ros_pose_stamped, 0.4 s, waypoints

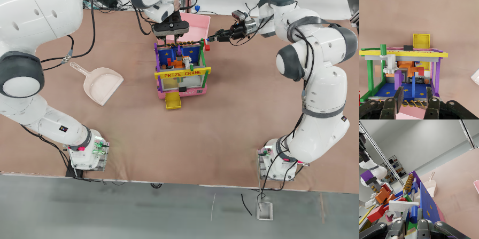R 537 -124 263, -27 95 -15, 85 16 -50, 14. L 370 78 425, 0 0 -100, -22 98 0, 36. Camera -207 10 1090, 32 1 -95, 5 -100 1
right_pose: {position: {x: 0.5372, y: -0.1240, z: 0.2632}, orientation: {x: -0.600, y: -0.465, z: -0.246, w: 0.603}}
right_gripper: {position: 0.0139}
left_pose: {position: {x: 0.3696, y: 0.0775, z: 0.4253}, orientation: {x: -0.110, y: 0.994, z: -0.001, w: 0.001}}
left_gripper: {position: 0.0355}

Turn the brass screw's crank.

right_pose: {position: {x: 0.5439, y: -0.1225, z: 0.2745}, orientation: {x: -0.602, y: -0.463, z: -0.243, w: 0.604}}
right_gripper: {position: 0.0005}
left_pose: {position: {x: 0.3696, y: 0.0776, z: 0.4254}, orientation: {x: -0.110, y: 0.994, z: -0.001, w: 0.001}}
left_gripper: {position: 0.0361}
